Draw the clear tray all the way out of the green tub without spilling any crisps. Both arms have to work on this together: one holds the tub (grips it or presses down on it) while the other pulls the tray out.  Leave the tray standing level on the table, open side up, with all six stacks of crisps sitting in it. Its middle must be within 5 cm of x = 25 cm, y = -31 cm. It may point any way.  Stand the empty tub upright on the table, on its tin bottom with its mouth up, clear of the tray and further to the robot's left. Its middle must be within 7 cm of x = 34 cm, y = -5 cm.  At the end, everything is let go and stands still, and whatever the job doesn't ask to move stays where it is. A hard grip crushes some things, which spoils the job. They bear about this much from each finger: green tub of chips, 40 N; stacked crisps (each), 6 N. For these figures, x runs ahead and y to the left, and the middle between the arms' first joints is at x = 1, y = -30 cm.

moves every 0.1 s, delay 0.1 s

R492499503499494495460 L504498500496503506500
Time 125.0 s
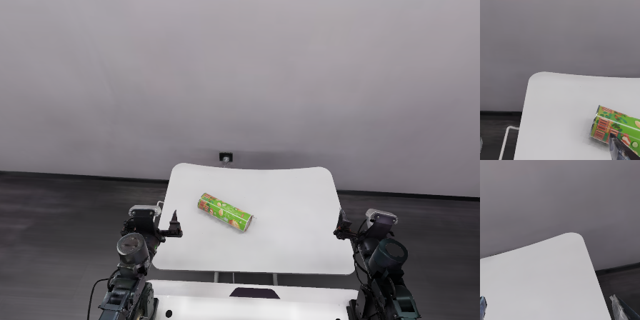C549 R592670337504524597597523490088 L443671339506527596600496495088

R484499506498488489460 L508497500492507512500
R479495508499483486460 L511494501490510516500
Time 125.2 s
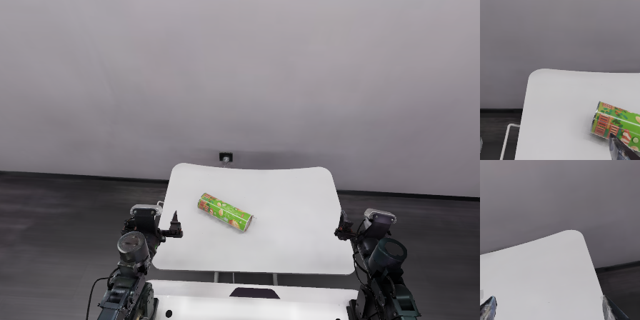C549 R591672337502526596598519493065 L443671339507531595600500493088

R479491509500482485460 L511495502490510517500
R478491509501482485471 L512497503490511517500
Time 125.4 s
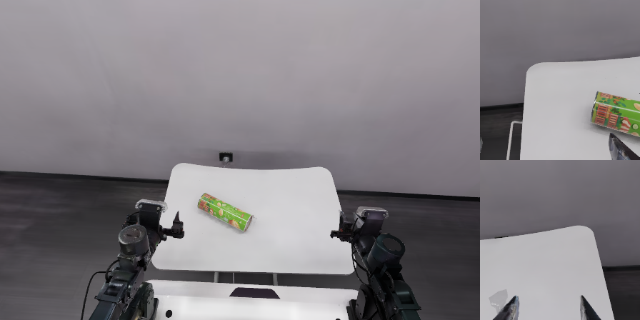C549 R587672338493529595599511504035 L445670339510538592599509486088

R478493509502482485488 L511497504491511517500
R478494508503482485500 L512497505491512517500
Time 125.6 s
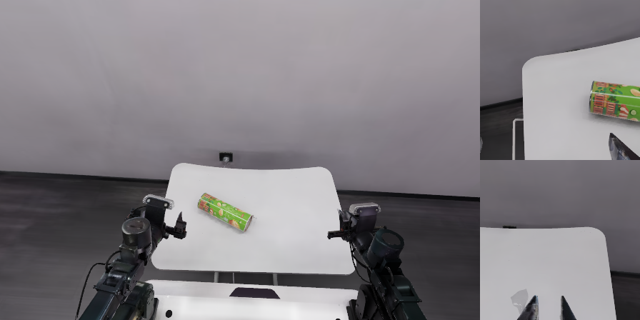C549 R583672340486531594599502514016 L448669340511545589596518478088

R478494508504481486500 L513498506491512517500
R477494508505481486500 L513499506491513517500
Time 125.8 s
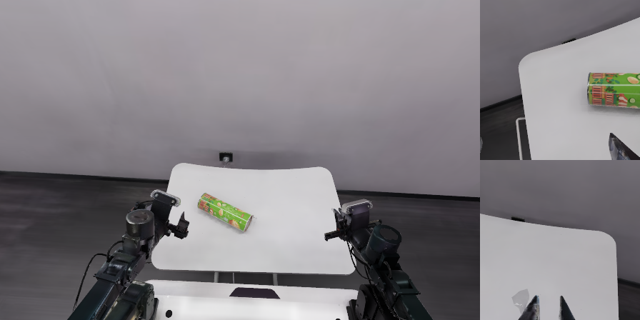C549 R579672341478533592596494526015 L450669341513552585592527470088

R477494508505481486500 L513500507492513516500
R477495508506481487500 L514500507492513516500
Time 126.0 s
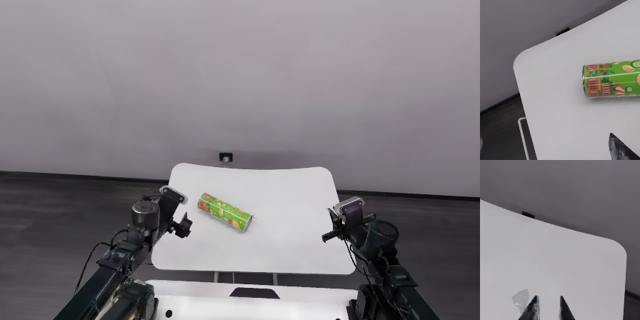C549 R575672342470534589592486537015 L452668342514558580586534461088

R477497508506481487500 L515501507492513516500
R477498507507481488500 L515502508493514515500
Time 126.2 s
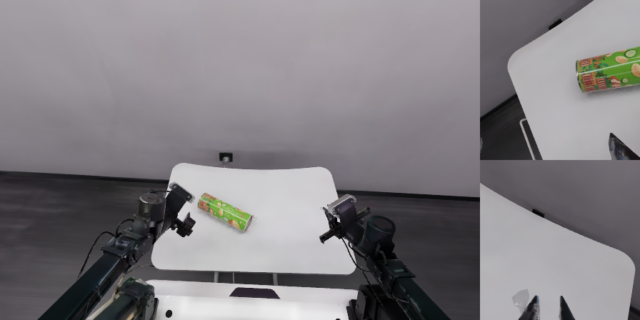C549 R571672344462536585585478547015 L455669344514564576578540452088

R477498507508480488500 L515504508493514515500
R477499506509480489500 L516505508493515515500
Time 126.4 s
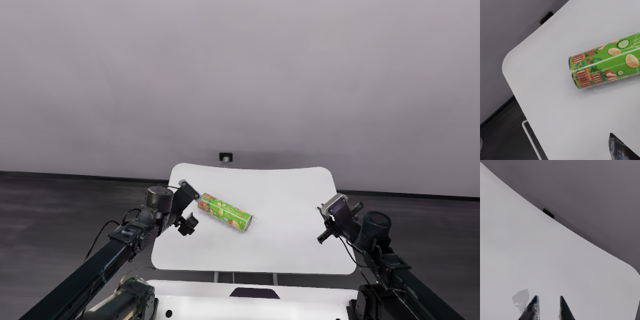C549 R567673345455537581577471556015 L458670345514569571570544443088

R476499506510480489500 L516505507492515515500
R476501505510480490500 L517506507492515515500
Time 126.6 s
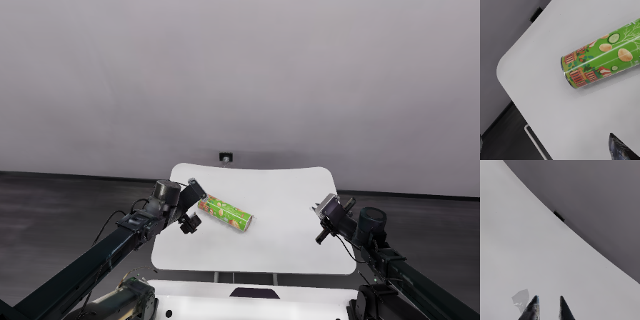C549 R563675346448538576567464564015 L461671347514574566560547435088

R477501504510480491500 L517508507493516515500
R477503503511480492500 L518510507493516514500
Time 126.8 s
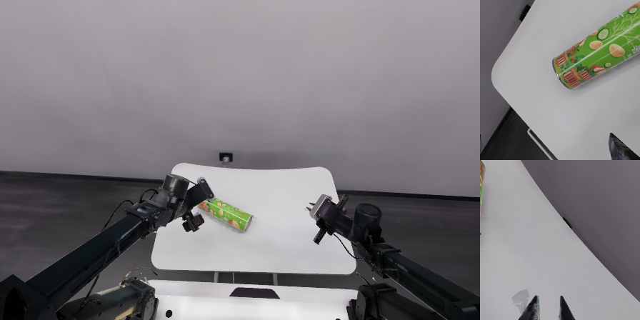C549 R559676347441538571556456570015 L465672349513578561548549427088

R477504502512479492500 L518510506493516514500
R477505501512479492500 L519511506493516514500
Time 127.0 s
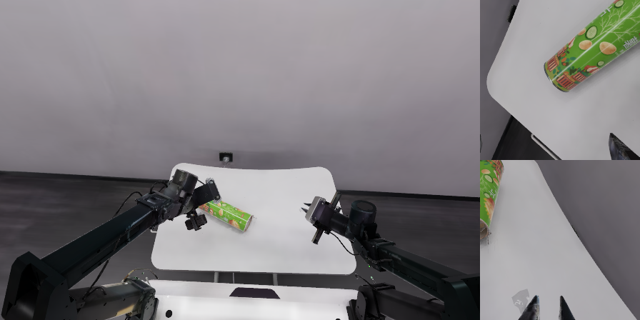C549 R555677347434538565545450574015 L468674351512582556536549421088

R477506500512479493500 L518512505493517514500
R478508498513480494500 L519514504493517513500
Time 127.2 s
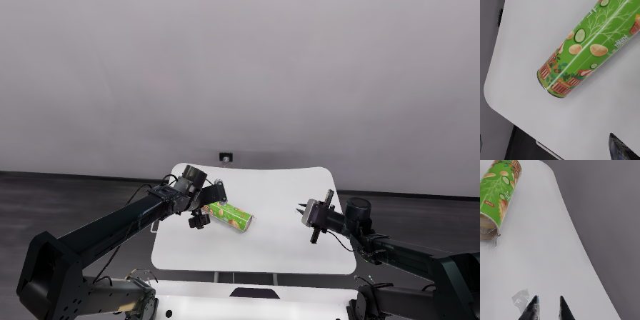C549 R551679348428538559532443576015 L472676352510585551524548415088

R479509497513480495500 L519514504493517513500
R479509496514480496500 L519516503492517513500
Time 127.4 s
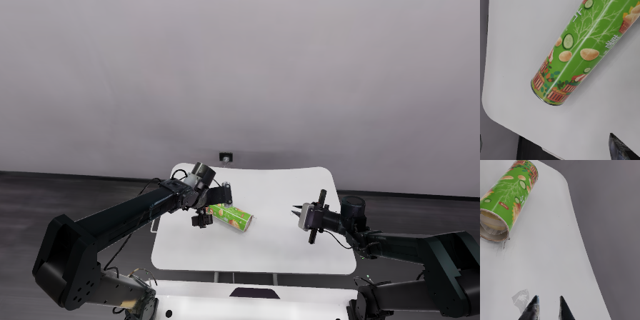C549 R547682347423537552521438575015 L475679353508588546511545411088

R479511494514480497500 L519517502492517513500
R480512492515480498500 L519518500492517513500
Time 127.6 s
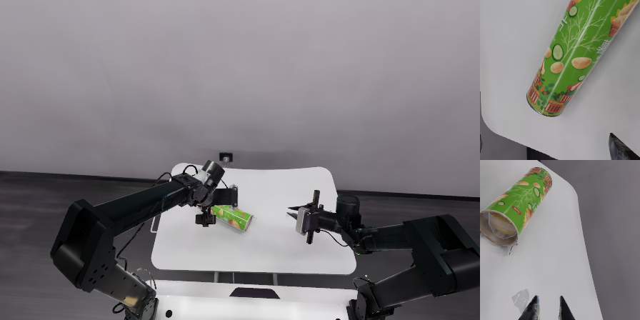C549 R543684347418536545510432572015 L479682354506591541498541409088

R481512492515480499500 L519519499493518512500
R483511491514481499500 L517519499493517511500
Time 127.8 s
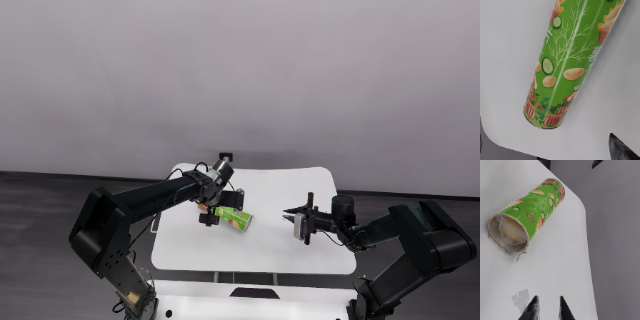C549 R540687345414534538500426567015 L483686355503593536485536408088

R485510490513483500500 L514516498494515510500
R488509490510486501500 L512513497495512509500
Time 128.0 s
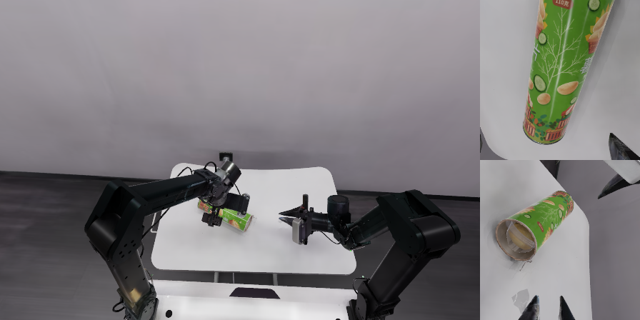C549 R537690344410532530493421561015 L487690355500595532473531409088

R493504493506492501500 L506507497497507505500
R494502494505493501500 L504506497497506504500
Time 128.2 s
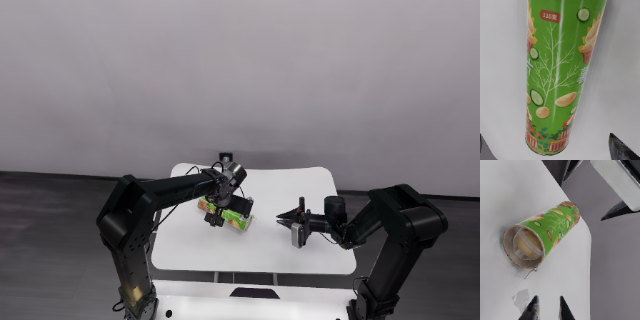C549 R535692343408530526489418556015 L489692355498595530466528410088

R494504493505493501500 L505506497497506504500
R495505492505493501500 L505507496496506504500
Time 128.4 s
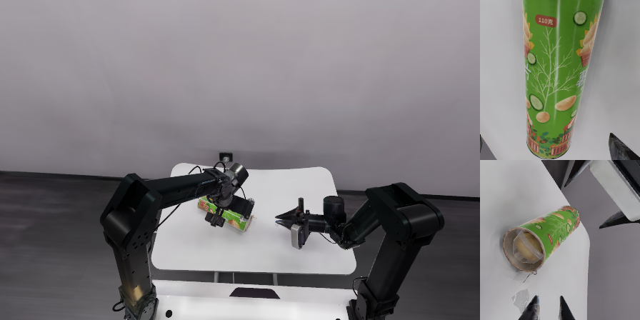C549 R534692342407529524487416553015 L490693355497596529462526411088

R495504493504494501500 L504506496497505504500
R495503494504494501500 L504506497497505504500
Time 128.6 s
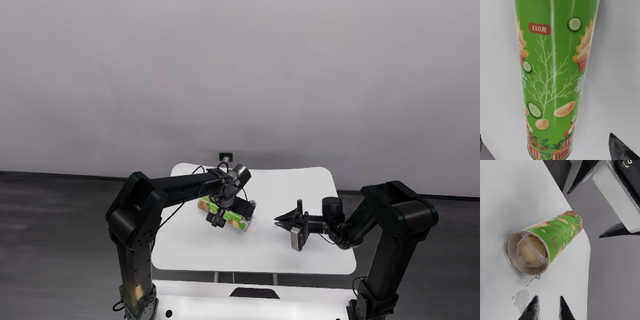C549 R534694342407529521485415550015 L491694355496596528459524412088

R495504493504494501500 L505506496497505504500
R495504493503494501500 L504506496497505504500
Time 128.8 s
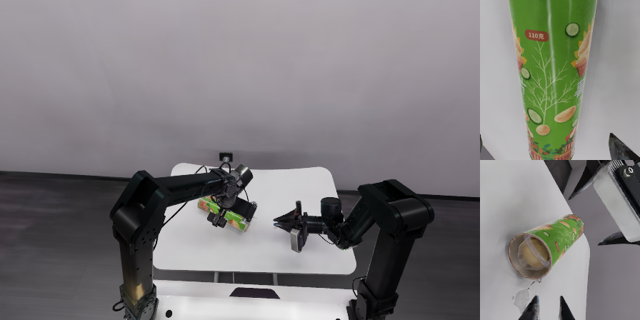C549 R533694341406528519484413547015 L492696355495596527456522413088

R497502494502495501500 L502504496498503502500
R498500496501497501500 L500501497
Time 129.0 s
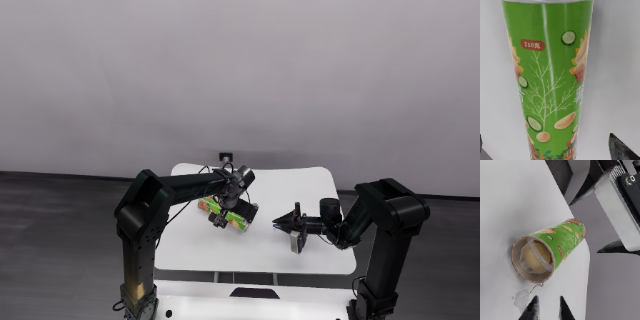C549 R532695340405527517483412545015 L492697355494596526454520414088

R499500496 L500500497
R499500496 L500500497
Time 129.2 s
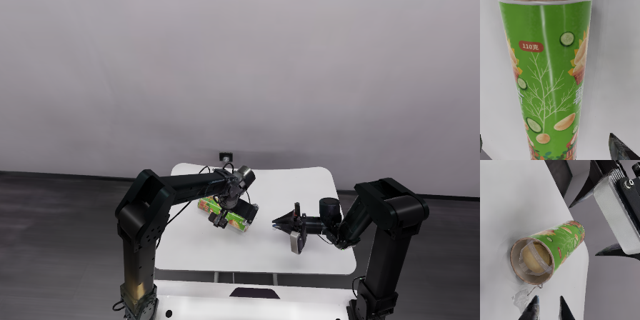C549 R532695340405527517483412544015 L492697355494596526453520414088

R499500496 L500500497
R499500497 L500500497
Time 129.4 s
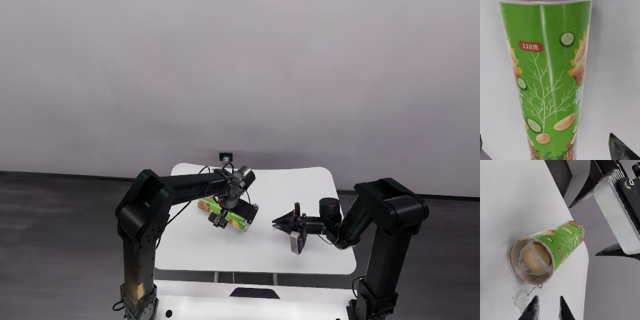C549 R532695340405527517483412544015 L493697355494596526453520414088

R499500498 L499500498
hold
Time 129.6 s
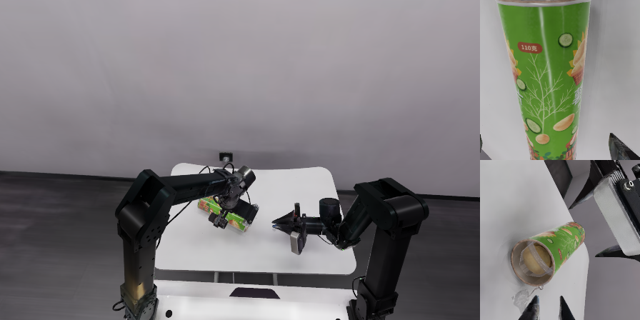C549 R532695340405527516483412544015 L493697355494596525453520414088

hold
hold
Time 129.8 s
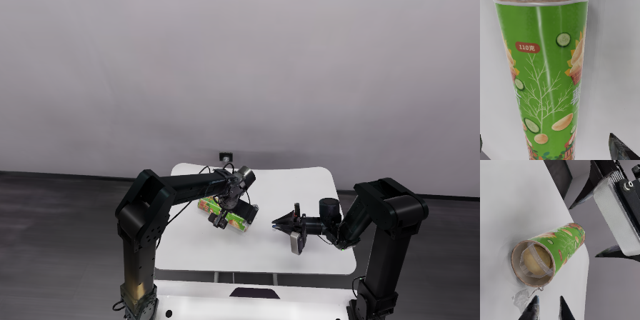C549 R532695340405527516483412544015 L492697354493597525453519414088

hold
L495512507
L492523513
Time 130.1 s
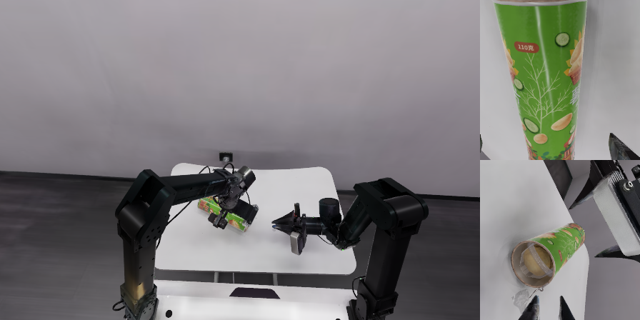C549 R532695340405527516483412544015 L492697355493597525452519414088

L492523513500499500500
L496520510
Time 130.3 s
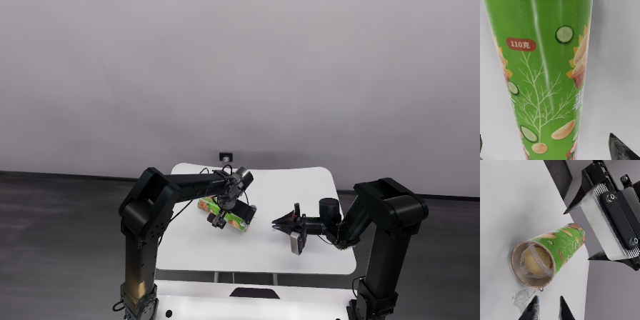C549 R532695340405527516483412544015 L490702357492597525453518414088

L500519507
L499519506
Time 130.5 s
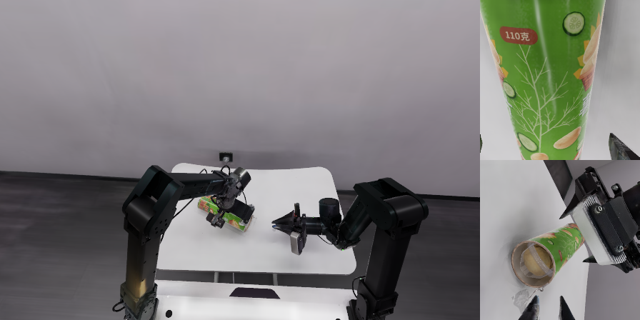C549 R532695340405527516483412544015 L489705359492596525453519414088

L500512504
L501509503
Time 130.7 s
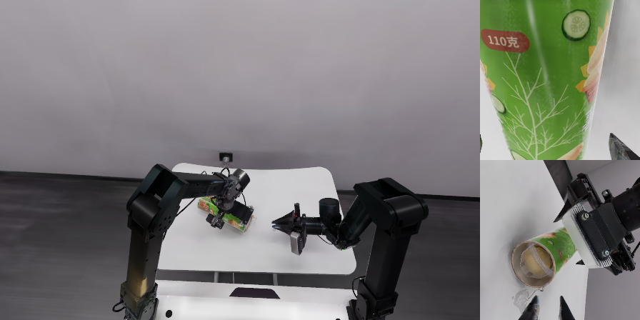C549 R532695339405527516483412544015 L489708360492596525453519414088

L501510502
L500511502
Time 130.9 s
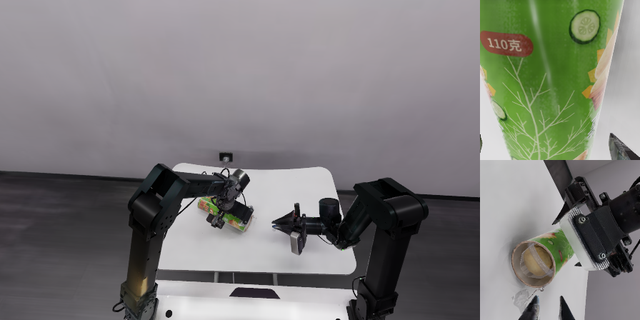C549 R532695339405527516483412544015 L489710360492596526453519414088

L500510502
L500509502
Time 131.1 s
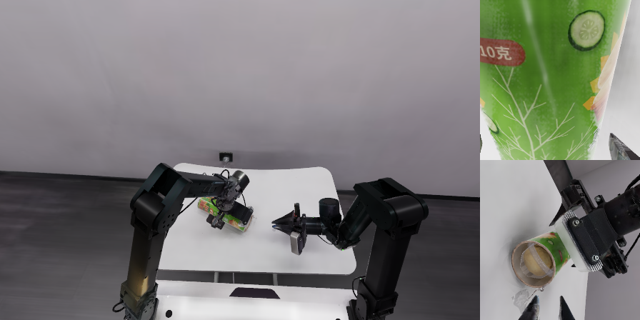C549 R532695339405527516483412544015 L489711361492596525453519414088

L500509502
L500509501
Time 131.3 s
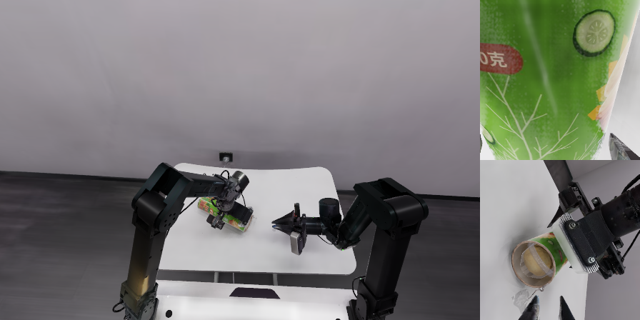C549 R532695339405527516483412544015 L489713361492596526453519414088

L500506501
L500503500
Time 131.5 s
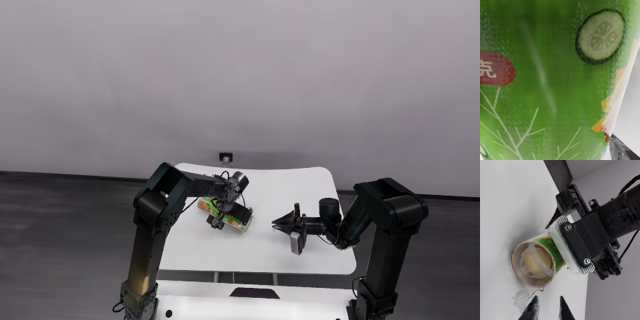C549 R532695339405527516483412544015 L489714361492596526453519414088

L500502500
L501502499
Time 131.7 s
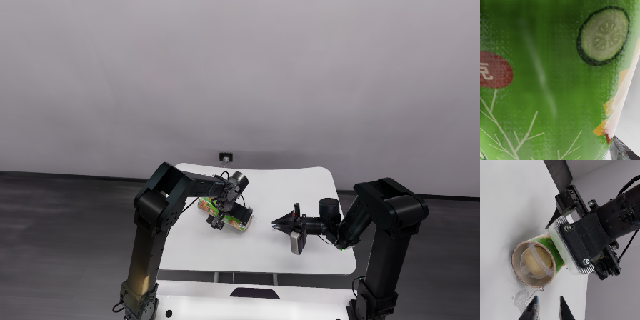C549 R532695339405527516483412544015 L489714361492596526453519414088

L501502499
L500502499
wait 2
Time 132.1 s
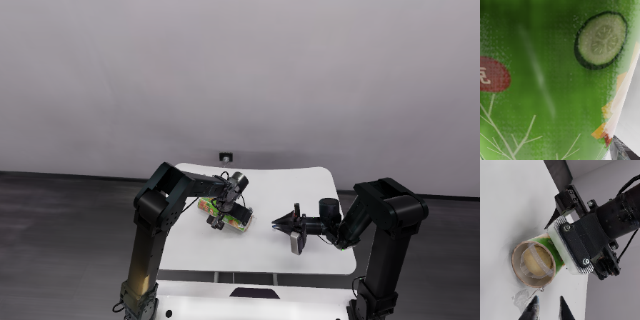C549 R532695339405527516483412544015 L489715361493596525453519414088

hold
hold
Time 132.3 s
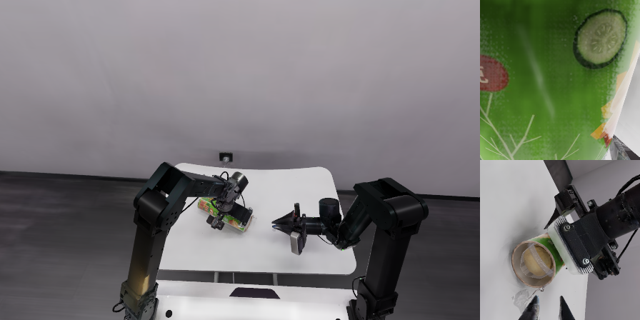C549 R532695339405527516483412544015 L489715361493597525453519414088

L500500500500500500460
L500500500500500500460
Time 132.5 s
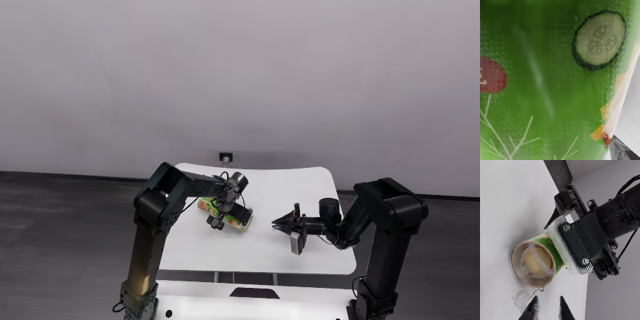C549 R532695339405527516483412544015 L489715361493597525453519414081

L500500500500500500460
L500500500500500500460
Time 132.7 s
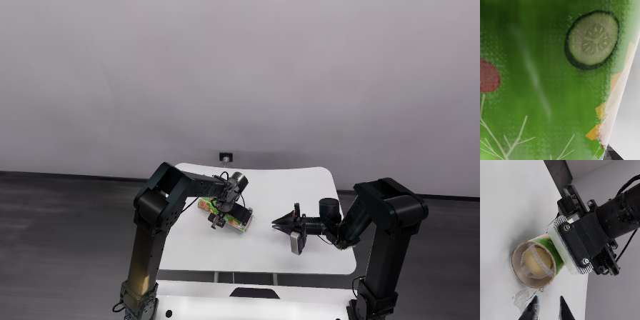C549 R532695339405527516483412544015 L489715361493597525453519414068

L500500500500500500460
L500500500500500500460
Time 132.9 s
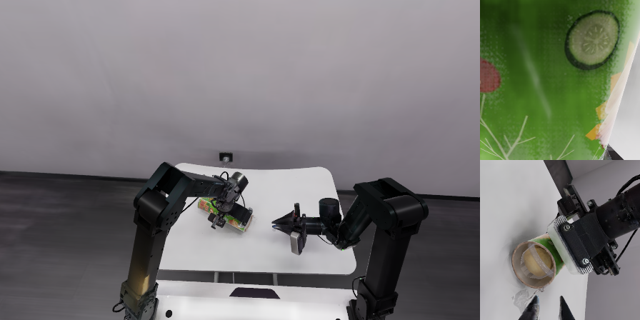C549 R532695339405527516483412544015 L489715361493597525453519414068

R494500499502499500500 L496496497498499500490
R489500499503499500500 L492492495497497499490
